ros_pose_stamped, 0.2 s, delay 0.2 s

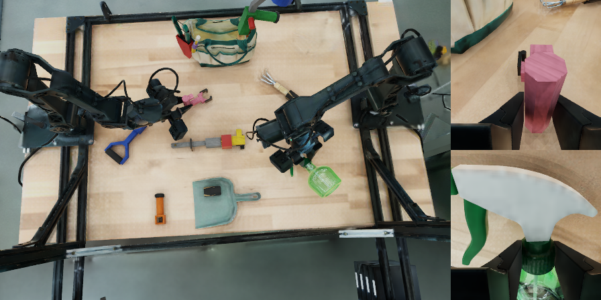R -159 -228 45, -44 -27 -86, 54 -84 -1, 25. L 42 111 43, 39 -77 -50, -89 -45 1, 20. Camera -319 11 986, 22 -1 -98, -6 -100 -1
right_pose: {position: {x: -0.1593, y: -0.2284, z: 0.0454}, orientation: {x: 0.924, y: 0.273, z: -0.258, w: 0.071}}
right_gripper: {position: 0.0247}
left_pose: {position: {x: 0.0417, y: 0.1106, z: 0.0428}, orientation: {x: 0.739, y: -0.451, z: 0.424, w: 0.265}}
left_gripper: {position: 0.0197}

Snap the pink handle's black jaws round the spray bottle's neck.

right_pose: {position: {x: -0.1593, y: -0.2285, z: 0.0885}, orientation: {x: 0.924, y: 0.274, z: -0.258, w: 0.070}}
right_gripper: {position: 0.0000}
left_pose: {position: {x: 0.0413, y: 0.1109, z: 0.0856}, orientation: {x: 0.739, y: -0.450, z: 0.425, w: 0.266}}
left_gripper: {position: 0.0000}
